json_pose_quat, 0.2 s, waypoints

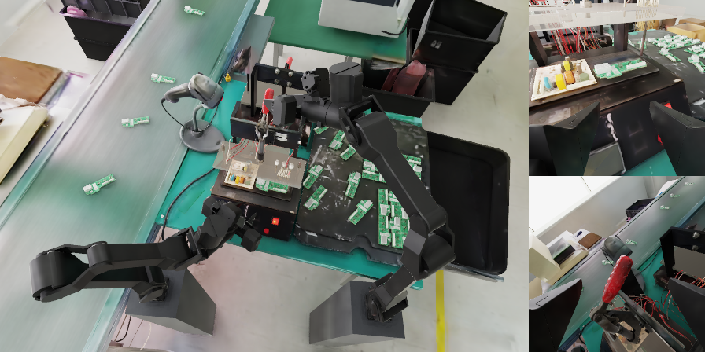R 382 2 386, 55 75 -38, 62 -67 -42, 86. L 216 74 107, 77 -52 -38, -56 -83 0, 51. Camera -142 12 942, 50 2 -87, 8 -100 2
{"right": {"position": [0.382, 0.002, 0.386], "rotation": [0.361, -0.808, -0.193, -0.425], "gripper": 0.086}, "left": {"position": [0.216, 0.074, 0.107], "rotation": [0.162, 0.795, -0.243, 0.532], "gripper": 0.051}}

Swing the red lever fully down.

{"right": {"position": [0.386, 0.012, 0.383], "rotation": [0.362, -0.807, -0.195, -0.424], "gripper": 0.044}, "left": {"gripper": 0.050}}
